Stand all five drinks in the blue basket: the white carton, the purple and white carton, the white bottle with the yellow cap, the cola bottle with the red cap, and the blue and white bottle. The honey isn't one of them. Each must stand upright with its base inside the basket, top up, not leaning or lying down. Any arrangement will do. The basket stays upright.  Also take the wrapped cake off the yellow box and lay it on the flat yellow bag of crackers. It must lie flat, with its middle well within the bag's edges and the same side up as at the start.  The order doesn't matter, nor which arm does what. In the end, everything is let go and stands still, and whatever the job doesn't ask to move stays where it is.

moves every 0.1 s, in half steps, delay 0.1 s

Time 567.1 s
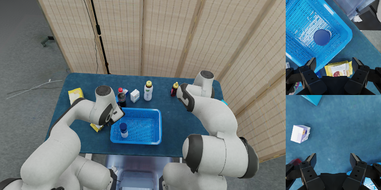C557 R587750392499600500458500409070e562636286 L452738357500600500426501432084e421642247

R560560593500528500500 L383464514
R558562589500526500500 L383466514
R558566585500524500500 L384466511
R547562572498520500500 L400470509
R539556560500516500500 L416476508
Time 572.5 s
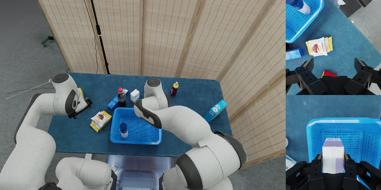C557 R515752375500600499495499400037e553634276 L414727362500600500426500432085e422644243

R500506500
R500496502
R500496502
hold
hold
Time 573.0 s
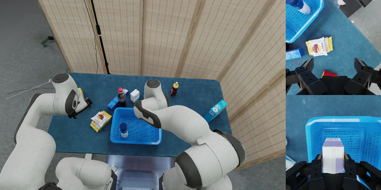C557 R515753376500600499495499400037e552634279 L414727362500600500426500432085e422644243

R502514500
R502530500
R500564500
R500584502
R500598502
R502596504
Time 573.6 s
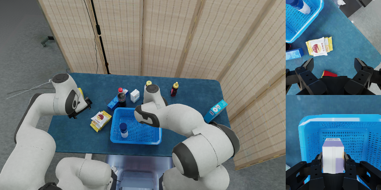C557 R515770375500600499495499400037e551636288 L414727362500600500426500432085e422644243

R500578504
R500560502
R500536502
R502524502
R502510502
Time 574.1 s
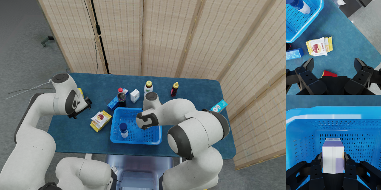C557 R515784375500600499495499400037e549639301 L414727362500600500426500432085e422644243

hold
hold
hold
R500498500502500500525
R500496500502500500525
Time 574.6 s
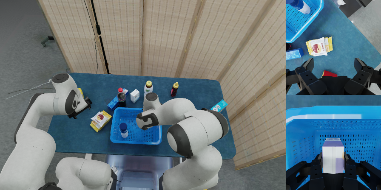C557 R515784376500600500495500400037e549639301 L414727362500600500426500432085e422644243

R500480498500500500525
R502466498500500500517
R496438504500496500508
R493420512500492500500
R480420537498482500500
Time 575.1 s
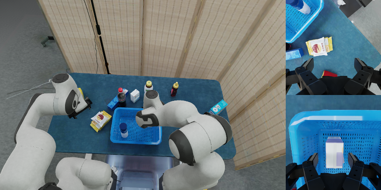C557 R514770378500600501500501400062e550638297 L414727362500600500426500432085e422644243

R471430559496474500500
R456466590496464500510
R449490611498456500510
R444514621498454500506
R444522619498454500500
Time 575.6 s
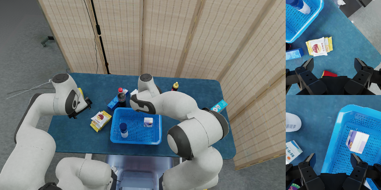C557 R504764400500600501532501405072e548642306 L414727362500600500426500432085e422644243

R446522619498452500500
R445524617498452500500
R451522604498460500500
R458518590498466500500
R471510559498476498500
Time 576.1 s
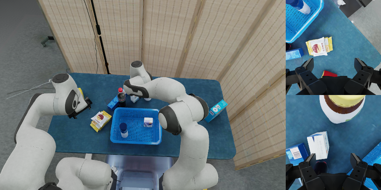C557 R491769428500600500566501425071e544657329 L414727362500600500426500432085e422644243

R480506543498482498500
R489504519500490500500
R494504506
R500502496
R500502496
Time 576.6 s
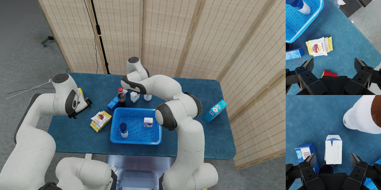C557 R489770434500600500572500430071e542664335 L414727362500600500426500432085e422644243

hold
hold
hold
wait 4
R500516500
R500532500
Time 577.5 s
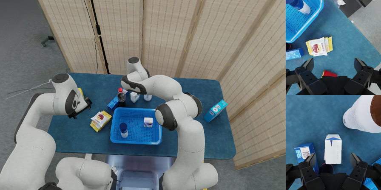C557 R489770433500600500572500430071e542665335 L414727362500600500426500432085e422644243

R500550502
R502554504
R502540504
R500526504
R500512502500500498460
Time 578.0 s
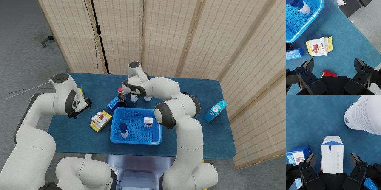C557 R489781433499600500572500430069e541668338 L414727362500600500426500432085e422644243

R500508502500500498460
R500504504500500498460
R500502504500500498460
R500502504500500498460
R502502502500500498461
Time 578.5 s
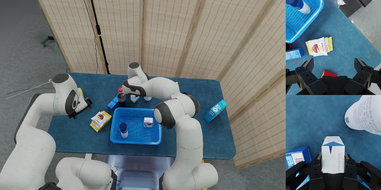C557 R489782433500600499572500430038e541669338 L414727362500600500426500432085e422644243

R502502502500500498462
R502502502500500500463
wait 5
R500486502
R500470502
R500434496
R498408490500502498490
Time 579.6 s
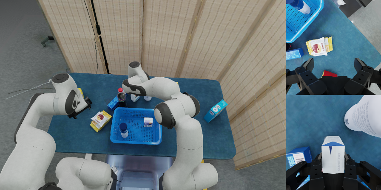C557 R489777434500600500572500430037e542665335 L414727362500600500426500432085e422644243

R498388468500512500490
R502386450500520500490
R506402414500532500490
R509418393500542500490
R508452373500548500490
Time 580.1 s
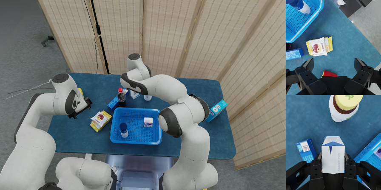C557 R491751419500600500554500416038e544650319 L414727362500600500426500432085e422644243

R508472369500552500490
R508492367500552500490
R510500369502552500490
R509504387502546500490
R507504402502538500490
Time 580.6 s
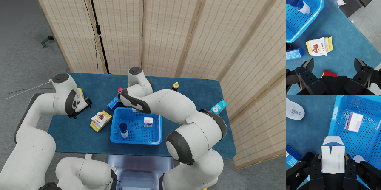C557 R494749384500600500507500400038e548637293 L414727362500600500426500432085e422644243

R503502434500526500490
R502500454500518500490
R497496480500510502490
R498496494
R498496498
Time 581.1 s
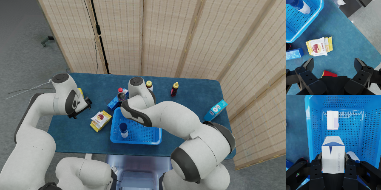C557 R494750377500600500495499400038e549635284 L414727362500600500426500432085e422644243

hold
R498496500
R498496500
R498496498
R498496498
R498496498
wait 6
R500516500
R500532500
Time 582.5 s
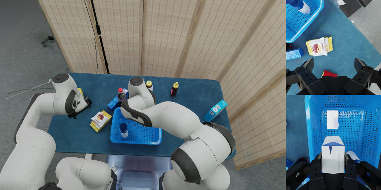C557 R494750376500600499495499400038e549635286 L414727362500600500426500432085e422644243

R500566502
R500586504
R500600504
R500598504
R500580504
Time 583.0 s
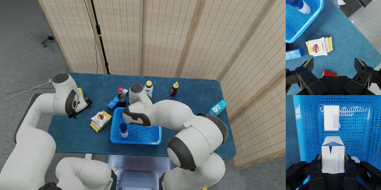C557 R494770376500600499495499400038e546638295 L414727362500600500426500432085e422644243

R500562504
R500538504
R500526502
R500512502
R500504502
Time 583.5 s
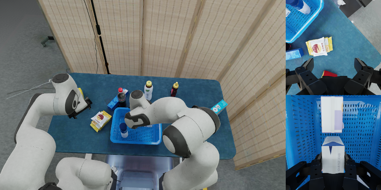C557 R494780376500600499495499400038e545641304 L414727362500600500426500432085e422644243

hold
hold
R502500500502500498524
R500498500502500498524
R500482500500500500524
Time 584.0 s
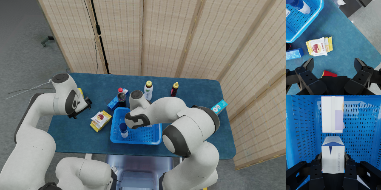C557 R494780377500600500495500400045e545640303 L414727362500600500426500432085e422644243

R502466498500500500517
R500434500498500500508
R494414502
R483390519
R476384533
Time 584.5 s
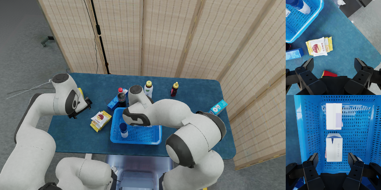C557 R492762378500600501495501400062e546638296 L414727362500600500426500432085e422644243

R461392556
R449406570
R436430589
R431444597
R427456600
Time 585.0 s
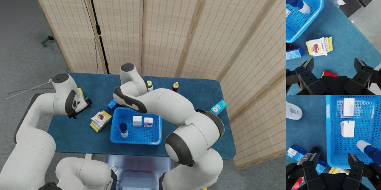C557 R477737400499600500495500400062e543642304 L414727362500600500426500432085e422644243

R429460597
R440478583
R449494570
R472516541
R485526523
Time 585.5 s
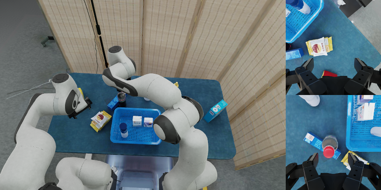C557 R465733417500600500495500400062e537651320 L414727362500600500426500432085e422644243

R498520504
R500508502
hold
hold
R502506500
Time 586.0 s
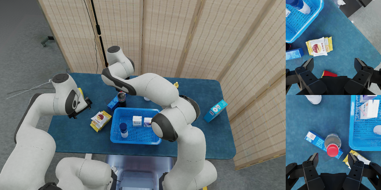C557 R464735418500600500495500400062e535654322 L414727362500600500426500432085e422644243

R500506500
hold
hold
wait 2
R500516502
R502532502
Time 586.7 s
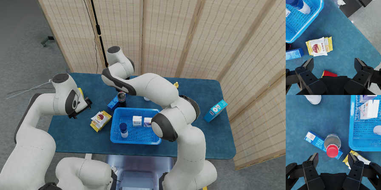C557 R464736417500600499495499400062e535654323 L414727362500600500426500432085e422644243

R502548502
R502550502
R502536502
R502524500
R502512500502502500460
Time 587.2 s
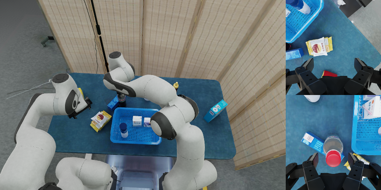C557 R465746418500600499495499400062e535656324 L414727362500600500426500432085e422644243

R500508498500500500460
R500504498500500500460
R502500500500500500460
R500500500500500500461
R502500500500500500470
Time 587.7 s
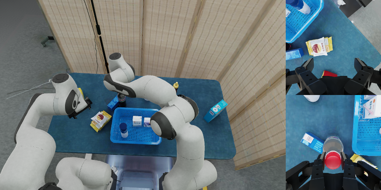C557 R465748418500600500495500400030e535655324 L414727362500600500426500432085e422644243

R500500500500500500470
R500500500500500500470
R506486494
R511474487
R511440487
R506414492
R500384492
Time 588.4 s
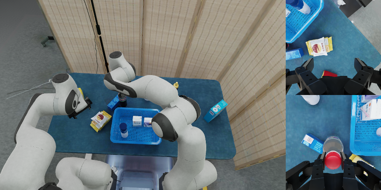C557 R466738416501600500494500400029e536652320 L414727362500600500426500432085e422644243

R501370486
R504366468
R508370452
R511408427
R514438415
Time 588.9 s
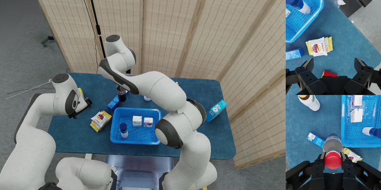C557 R468707407500600500495500400029e539645309 L414727362500600500426500432085e422644243

R519484393
R522508379
R521530387
R520536405
R510538449
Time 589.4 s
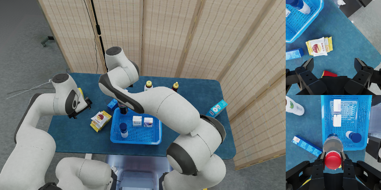C557 R472710380501600500495500400029e546636289 L414727362500600500426500432085e422644243

R505538478
R500518498
hold
R500490500
R500492498
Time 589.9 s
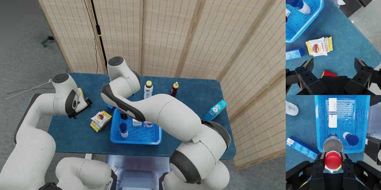C557 R473715378500600500495500400029e547635284 L414727362500600500426500432085e422644243

R500494498
R500494498
R500496500
hold
hold
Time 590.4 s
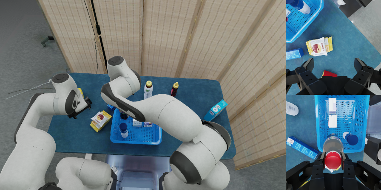C557 R473715377500600500495500400029e547635285 L414727362500600500426500432085e422644243

hold
R500514500
R500530500
R500564500
R498584502
R498598502
R500598502
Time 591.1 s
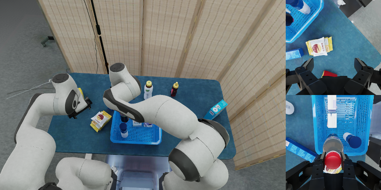C557 R473731377500600499495499400029e546636287 L414727362500600500426500432085e422644243

R500578500
R500560500
R498534502
R498524502
R498512500
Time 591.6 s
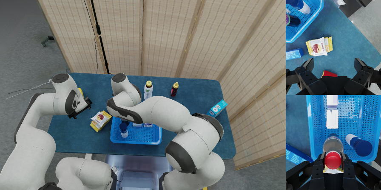C557 R473745377500600499495499400029e544637292 L414727362500600500426500432085e422644243

hold
hold
hold
hold
hold
hold
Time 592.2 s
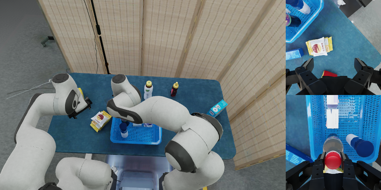C557 R473746377500600500495500400029e544637292 L414727362500600500426500432085e422644243

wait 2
R502498500500498500524
R502496500500498500524
R502482500500500500524
R502474498498500500516
R508454508498500500506
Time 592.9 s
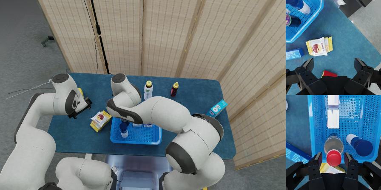C557 R473742378500600501495501400053e545637291 L414727362500600500426500432085e422644243

R515442517
R534448542498500500521
R545464560496500500522
R562494585496500500522
R569510597498498500513
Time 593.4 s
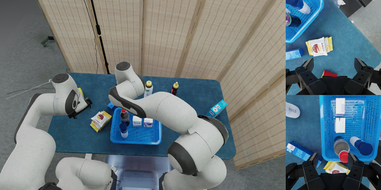C557 R482730390500600500495500400071e547637293 L414727362500600500426500432085e422644243

R571526601
R567530597
R565530599
R567530599
R569530597
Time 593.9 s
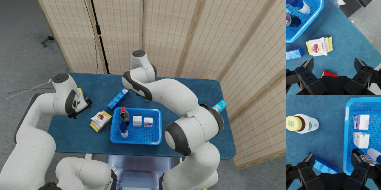C557 R501736416500600501495501400075e548643308 L414727362500600500426500432085e422644243

R567530595
R556526581
R547524570
R530518545
R522512533
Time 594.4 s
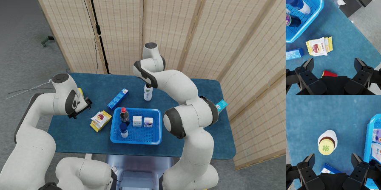C557 R515741436500600501495501400075e549650322 L414727362500600500426500432085e422644243

R509508514
R504508504
R500508498
R500508498
R500508498
R500508498
R500508498
R500506500
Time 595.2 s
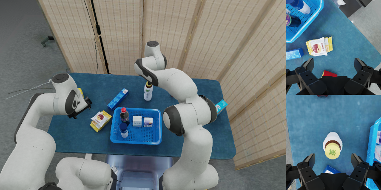C557 R516742437500600500496500400075e549652324 L414727362500600500426500432085e422644243

hold
hold
hold
R500516502
R500530502
R502546502
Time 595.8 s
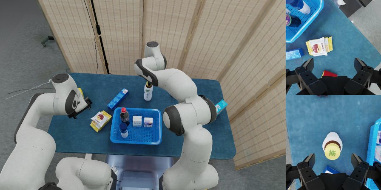C557 R516746437500600500496500400075e549653325 L414727362500600500426500432085e422644243

R504548502
R502534502
R500524502
R500512500500502500460
R502508500500502500460
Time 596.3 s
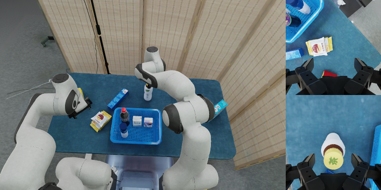C557 R516753437500600500495500400071e549655327 L414727362500600500426500432085e422644243

R502504500500502500460
R502502500500500500460
R500502500500500500460
R500502500500500500460
R500502500500500500461
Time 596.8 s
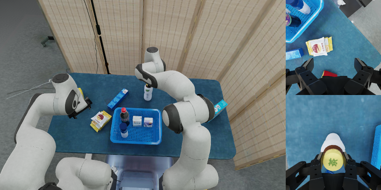C557 R516753438500600500495500400039e549655327 L414727362500600500426500432085e422644243

R500502500500500500461
R500486500500500500461
R500470500
R500434496
R500406490
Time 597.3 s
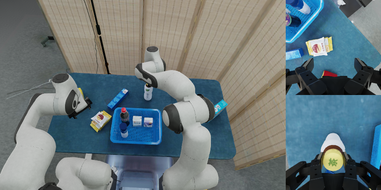C557 R516746437500600500495500400038e549652323 L414727362500600500426500432085e422644243

R498386468
R498382452
R498398420
R497414398
R498450374
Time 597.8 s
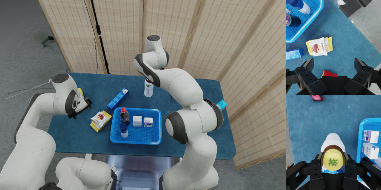C557 R516722423500600500495500400038e551643309 L414727362500600500426500432085e422644243

R498468368
R498488368
R496498370
R496504368
R496504368
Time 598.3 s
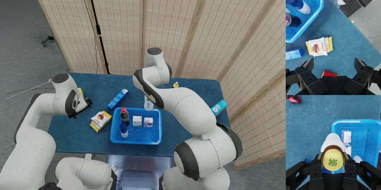C557 R515719389500600499495499400038e554635278 L414727362500600500426500432085e422644243

R498502370
R498502372
R497504388
R497502402
R497498434
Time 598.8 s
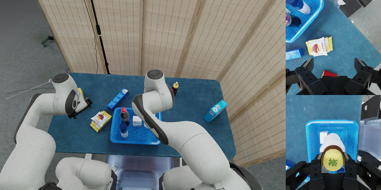C557 R514720359500600500495500400038e558637251 L414727362500600500426500432085e422644243

R500498454
R499498480
R498498494
R498494502
R498494502
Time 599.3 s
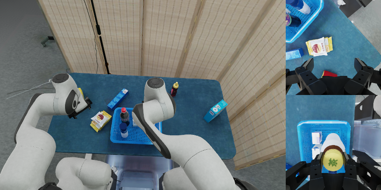C557 R515721353500600500495500400038e560640243 L414727362500600500426500432085e422644243

R498494502
R498496500
R498496500
R498494502
R498512500
R498528500
R498560500
R498578502
R498592502
R496594502
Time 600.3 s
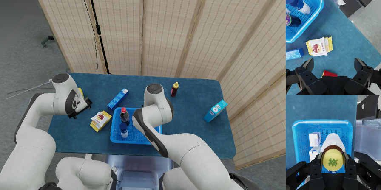C557 R515737353501600499495499400038e558639247 L414727362500600500426500432085e422644243

R496576502
R496556502
R496532504
R496522502
R498508502
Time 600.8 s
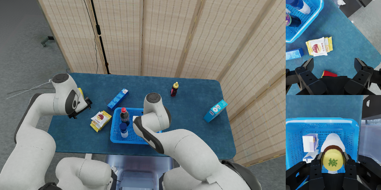C557 R514751353500600500495500400038e556636254 L414727362500600500426500432085e422644243

hold
hold
hold
hold
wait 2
R500498500500500500524
